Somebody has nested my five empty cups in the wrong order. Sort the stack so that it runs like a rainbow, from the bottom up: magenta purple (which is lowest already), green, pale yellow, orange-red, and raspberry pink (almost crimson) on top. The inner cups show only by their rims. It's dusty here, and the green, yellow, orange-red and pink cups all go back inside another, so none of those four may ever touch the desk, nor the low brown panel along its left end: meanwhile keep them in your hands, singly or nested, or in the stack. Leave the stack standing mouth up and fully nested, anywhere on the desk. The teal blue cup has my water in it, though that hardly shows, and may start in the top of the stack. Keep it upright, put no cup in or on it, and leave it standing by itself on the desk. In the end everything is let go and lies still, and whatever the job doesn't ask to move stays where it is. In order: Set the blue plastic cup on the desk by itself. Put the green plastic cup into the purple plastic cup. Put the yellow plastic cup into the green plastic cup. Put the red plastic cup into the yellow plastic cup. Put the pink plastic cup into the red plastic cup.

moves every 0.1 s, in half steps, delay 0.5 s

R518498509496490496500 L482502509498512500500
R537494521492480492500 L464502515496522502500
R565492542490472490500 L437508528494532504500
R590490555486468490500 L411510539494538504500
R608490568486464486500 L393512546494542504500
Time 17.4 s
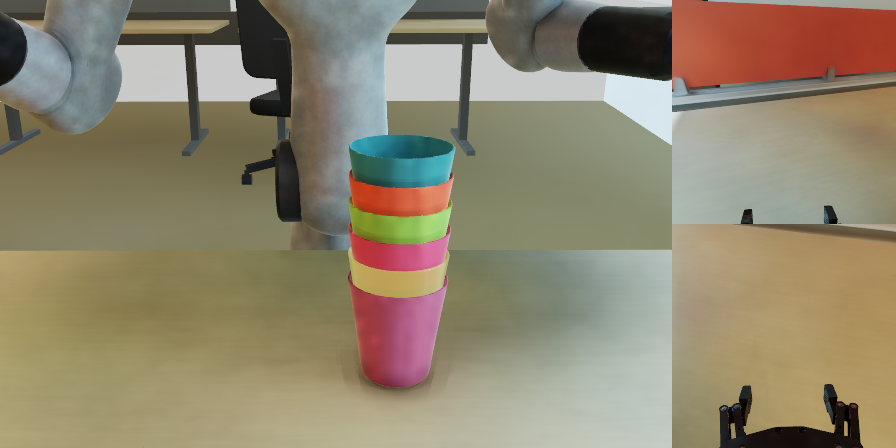C520 R416544346519558421403500477070e415532472 L579541371470527409405497530070e573521506

R617492574485462484500 L382512548492544504500
R619490574485460484500 L377512542492542502500
R623490576485460484500 L375510536494540504500
R622488572483460485500 L387506518494534504500
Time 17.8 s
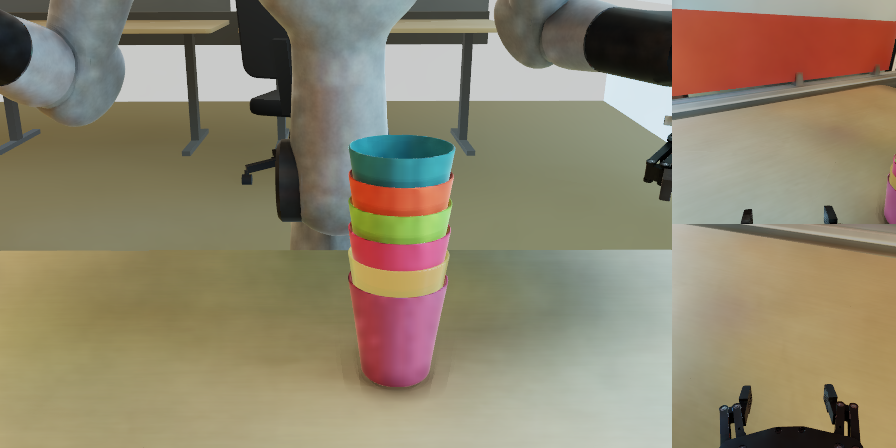C520 R427541351535551421408503461070e415531478 L569541375453523415412497547070e576519507

R624488570483460485500 L400504501494530502500
R626488562486462486500 L430500490496516502500
R630488558488464486500 L453498484
R621488538488470488500 L478500489
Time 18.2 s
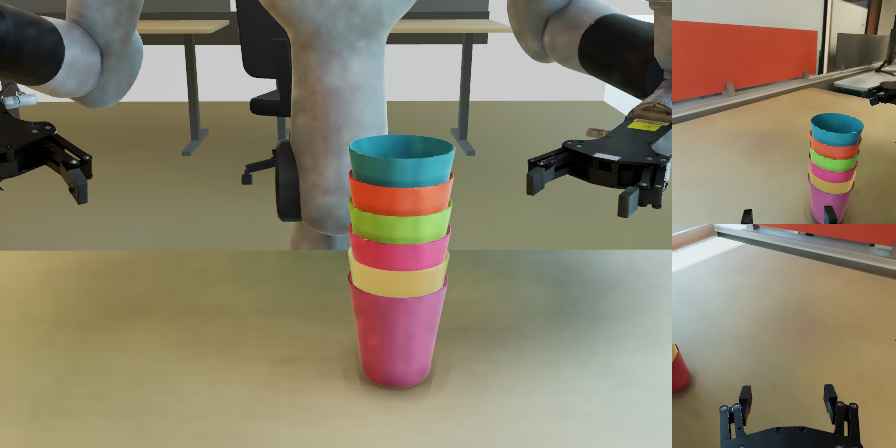C520 R451538366561536429423505436070e419529489 L544543384429517432431499572070e579519506

R611490522490474490500 L492498496
R582492503494486494500
R554494490
R526496491
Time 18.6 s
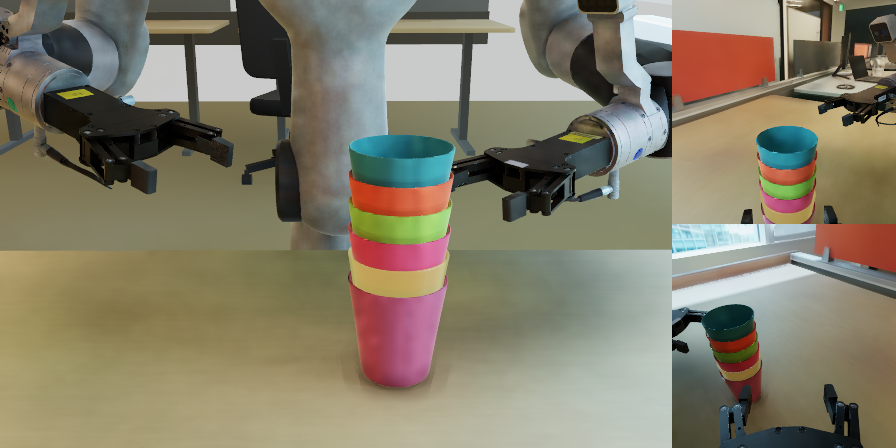C520 R477535379582521446444503417070e421528493 L526544385419514444443500582070e580523500

R508496496
hold
hold
R516498491
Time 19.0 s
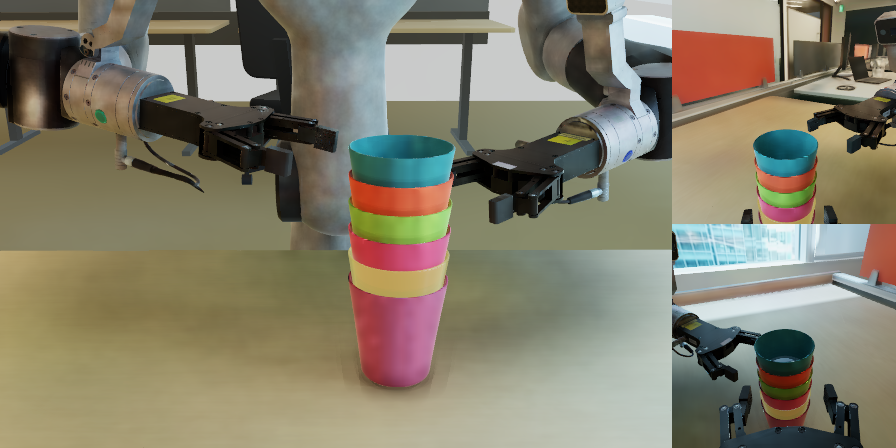C520 R496534383589514458457501410070e424531489 L525544384418514444443500582070e579524499

R532496485
R539494483
R537494483
R530496485
R520496489
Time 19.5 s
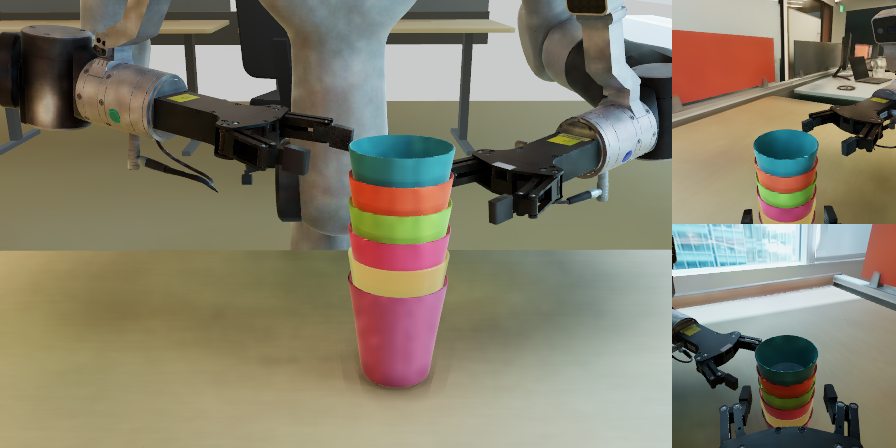C520 R499534382589514458457501410070e425532487 L525544384419514444443500582070e579524499

R514498492
R510498494
R504500496500500500489
R502500498500500500489
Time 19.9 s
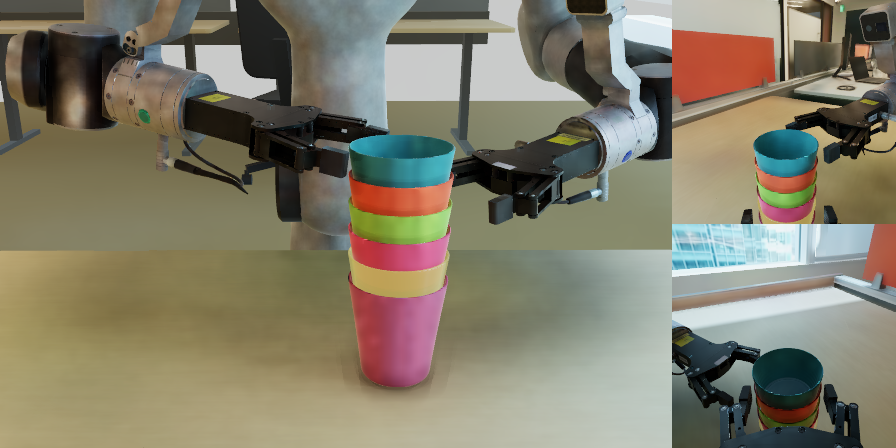C520 R506533379589514457457501410070e428534484 L525544384419514444443500582070e579524499

R500500500500500500491
R500500500500500500491
R500500500500500500491
hold
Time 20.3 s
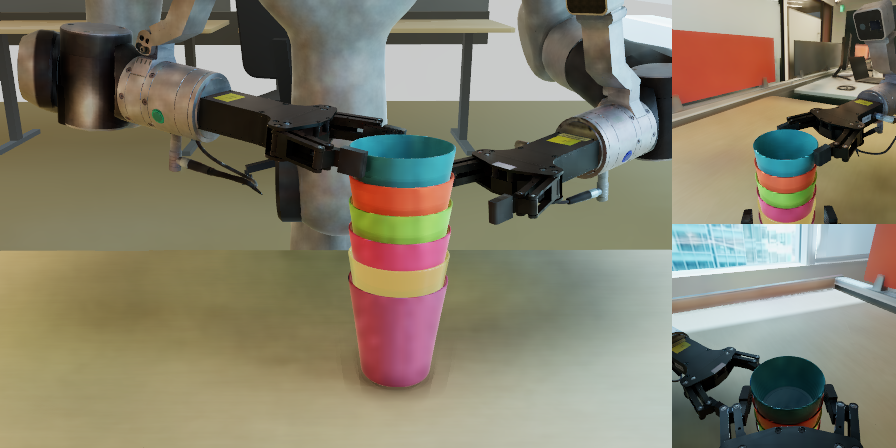C520 R508533377589514458457500410070e429535482 L525544384419514444443500582070e579524499

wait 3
R500482500
R500466500
R500434498
R500414498
R494418490
R487434482
R470458453
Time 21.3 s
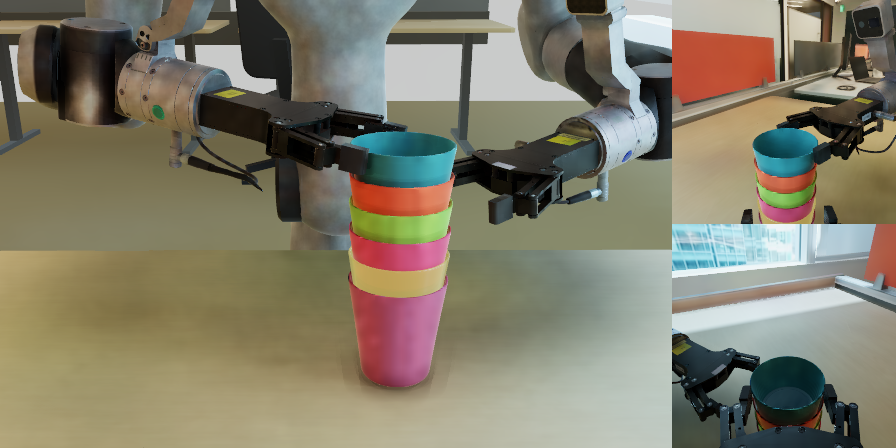C520 R509531378589515458457501410070e430535481 L525544384419514444443500582070e579524499

R458472429
R443488410
R439492402
R445510410
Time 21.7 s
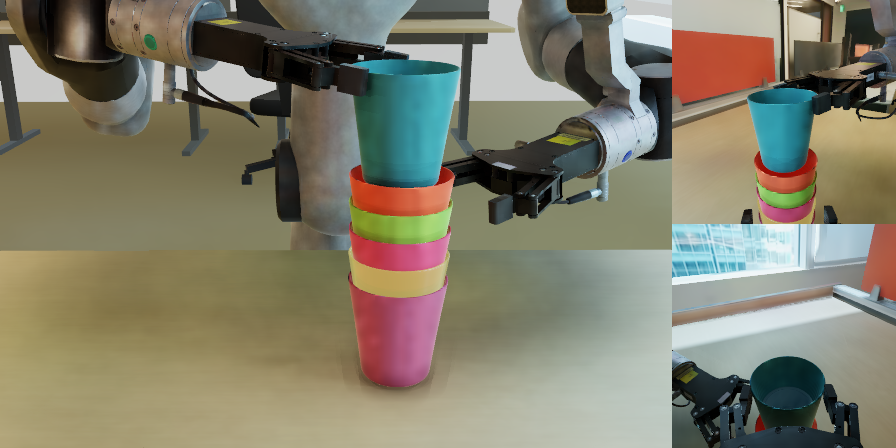C520 R508517376589514457457502410070e429536475 L525544384419514444443500582070e579524499

R451522424
R464556445
R473582457
R485606478e486496502
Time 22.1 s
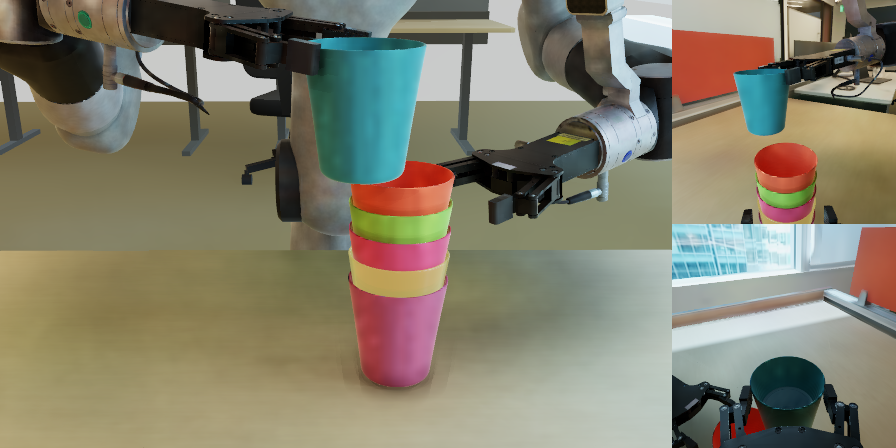C520 R499514362590514458457502410070e427537461 L525544384419514444443500582070e579524499

R494614492e488498508
R496614498
R498604500502500498490
R502574502
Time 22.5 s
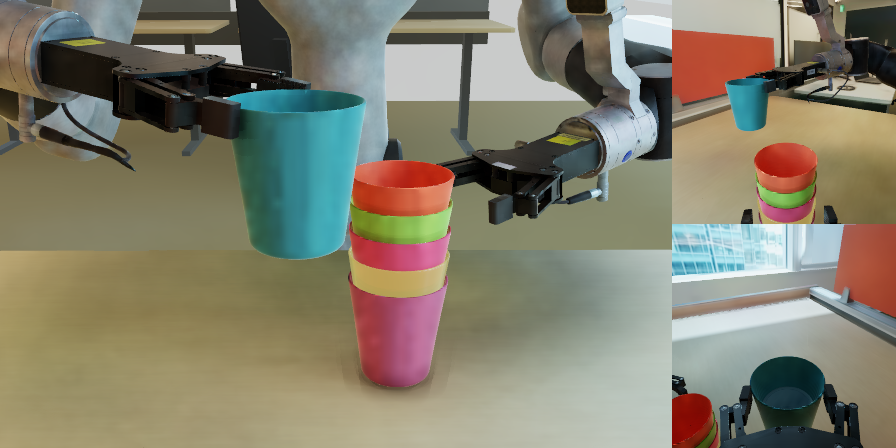C520 R490522347589513457457500410070e424535451 L525544384419514444443500582070e579524499

R502554502
R502524502
R502506502e492498498
R502496502e490496498
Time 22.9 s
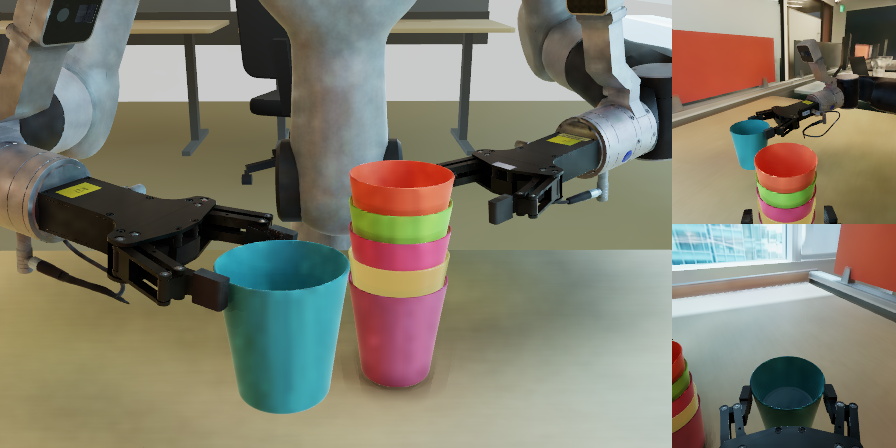C520 R489544345590513457457500410069e424535452 L525544384419514444443500582070e579524499

hold
R498496498
R500496498
hold
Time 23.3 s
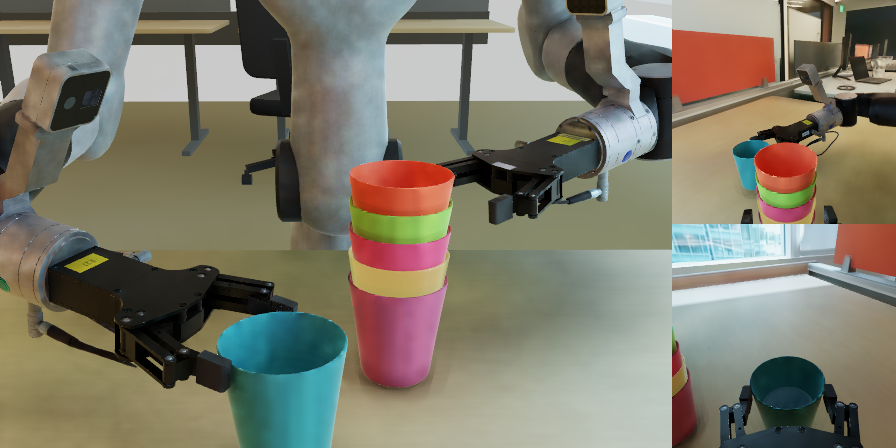C520 R489554345590513457457501410069e425536452 L525544384419514444443500582070e579524499

hold
hold
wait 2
R500510500 L488498490
R500520500 L473494481
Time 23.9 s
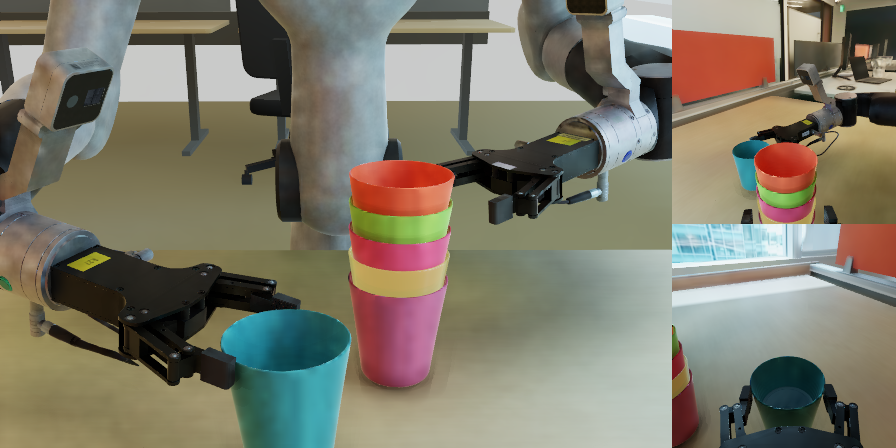C520 R489554345590513458457501410069e424535452 L525544384419514444443500582070e579524499

R500522500 L467490477
R502518502 L467492477
R502514502 L473494481
R502512502 L482496487
R504508502500500500514 L490498490
R504504504 L492500492
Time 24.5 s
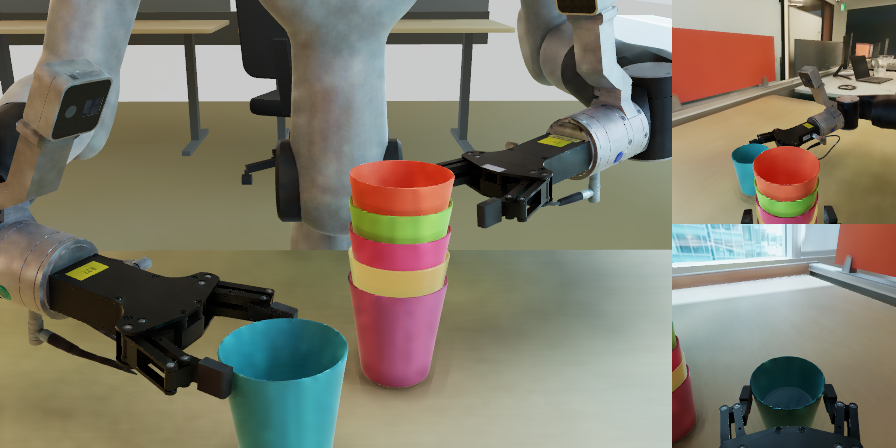C520 R488556345590513457457500410069e424535451 L521544382419515444443500582070e578525497

R504504502e490496498 L496500496500500500490
R502504502e488496498 L500500498500500500490
R498504502 L500500498500500500491
R500504502 L500500498500500500492
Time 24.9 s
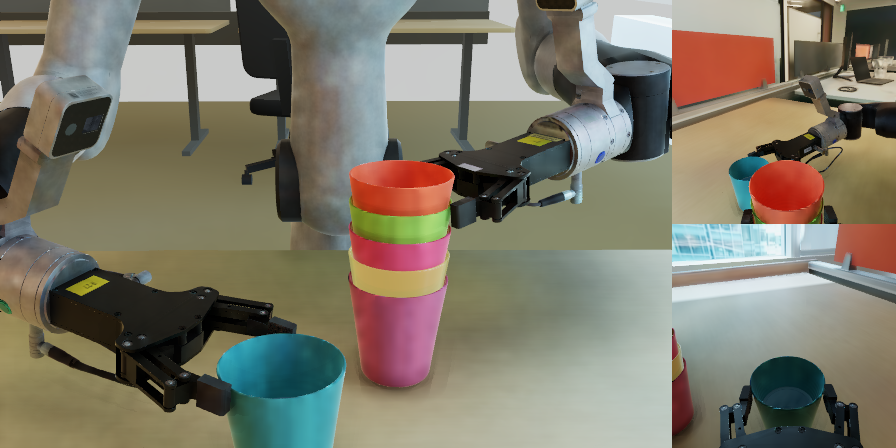C520 R488558345589513457457500410069e424535451 L516543378419514444443500582070e576527494

L500500498500500500492
R476502515
R453502526
R441504526
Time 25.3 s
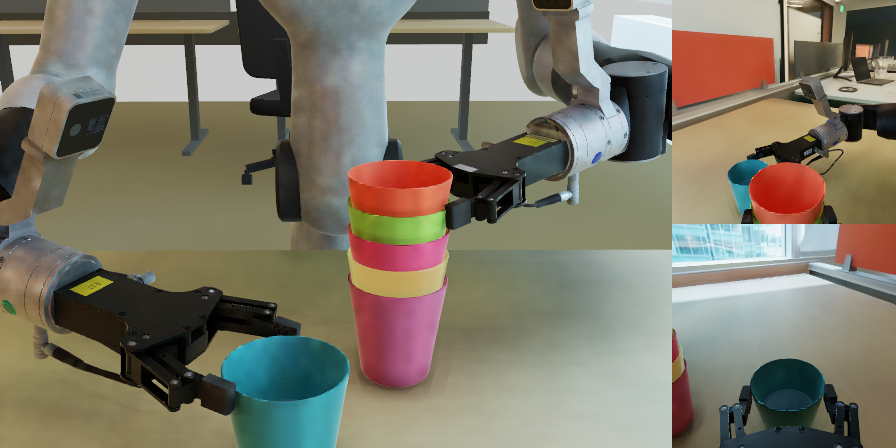C520 R489558345590512457457500410070e423535451 L516543378419514444443500582069e576528494

R445504526
R466502515
R488502506e484494503
Re488494498
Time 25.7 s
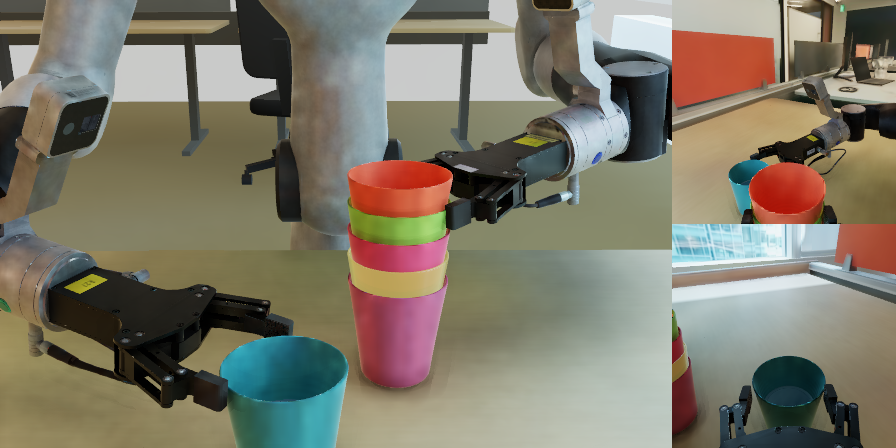C520 R486558347590512457457500410070e422535452 L516543378419514444443500582069e576528493

hold
hold
hold
hold
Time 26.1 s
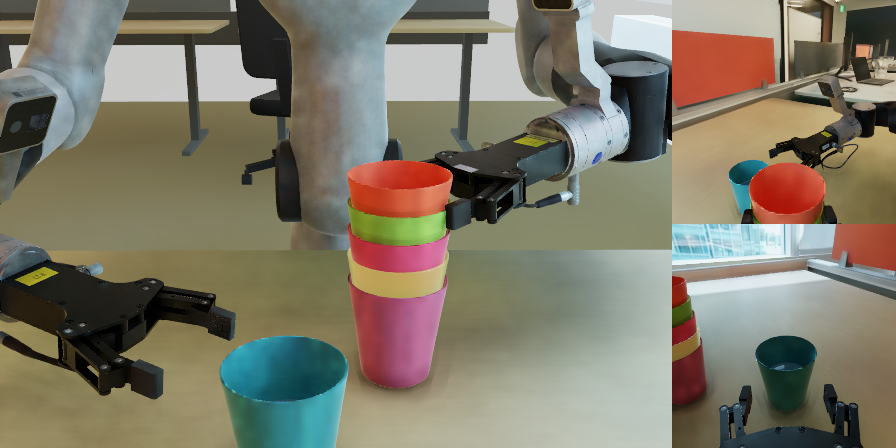C520 R478558350589512457457501410070e418534456 L516543378419514444443500582069e576528493

hold
hold
R509496518 L500478500
R519494535 L500454500
R534494567 L502420502
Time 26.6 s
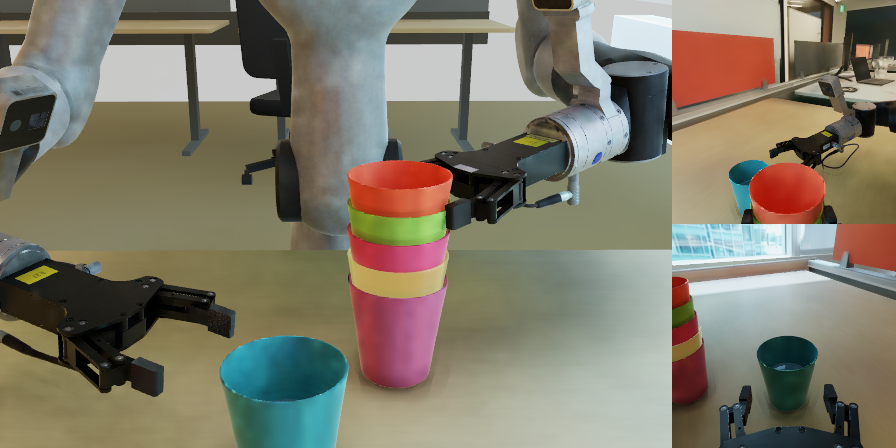C520 R478558351590513457457500410070e417533457 L516543378419514444443500582069e576528493

R545492589 L504400504
R553492602 L525420519
R556492604 L543450533
R553492592504498502500 L572484550
R551494578 L590498563
